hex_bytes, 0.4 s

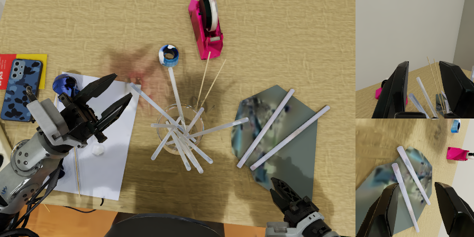R 243 603 -32, -39 61 69, -19 -78 59, 40. L -74 387 124, 77 -25 59, 59 -5 -80, 35. Camera 701, 4 98 20, 100 -4 0

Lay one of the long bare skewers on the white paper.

81B87D7D37C786E8C97F781081D92F8547C27B697C
